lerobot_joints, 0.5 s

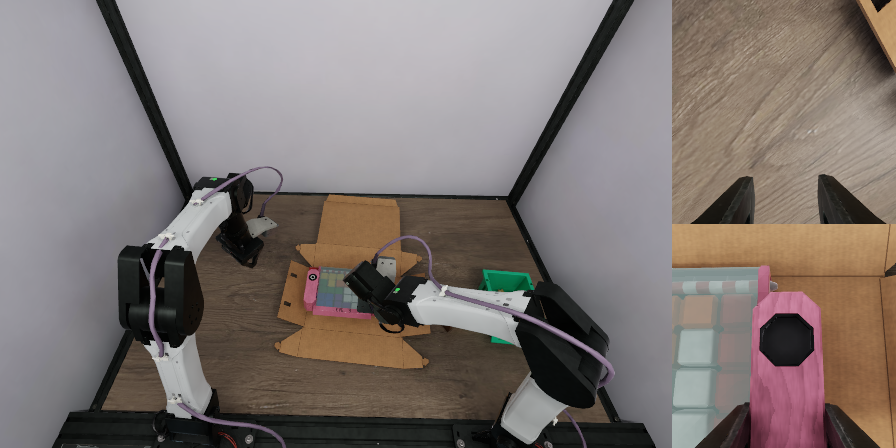R joints 51 97 60 -25 30 48, 304 -58 76, 63 -1 -78, -6 -100 -3, 30. L joints -5 108 95 -74 3 35, 364 269 128, 5 -5 -100, -64 -77 1, 28. Camera -130 48 804, 68 0 -73, 2 -100 1
{"right_j1.pos": 51.4, "right_j2.pos": 97.4, "right_j3.pos": 59.9, "right_j4.pos": -25.5, "right_j5.pos": 29.7, "right_j6.pos": 47.9, "right_grip.pos": 34, "left_j1.pos": -5.0, "left_j2.pos": 107.9, "left_j3.pos": 95.1, "left_j4.pos": -73.7, "left_j5.pos": 2.9, "left_j6.pos": 35.4, "left_grip.pos": 32}

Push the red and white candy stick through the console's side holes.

{"right_j1.pos": 50.8, "right_j2.pos": 99.6, "right_j3.pos": 56.6, "right_j4.pos": -22.1, "right_j5.pos": 36.3, "right_j6.pos": 48.6, "right_grip.pos": 0, "left_j1.pos": -5.0, "left_j2.pos": 107.9, "left_j3.pos": 95.1, "left_j4.pos": -73.7, "left_j5.pos": 2.9, "left_j6.pos": 35.4, "left_grip.pos": 32}
